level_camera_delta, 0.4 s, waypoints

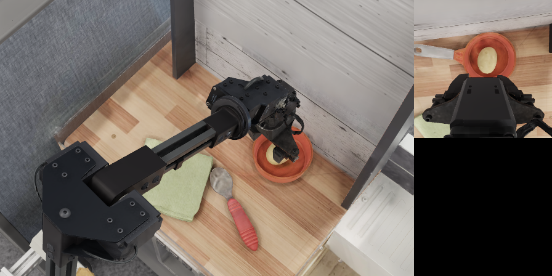R 85 761 355, 10 99 10, 68 1 -74, 40. Camera 837, 0 90 43, 100 0 0

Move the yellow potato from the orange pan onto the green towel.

R522516508503511496499
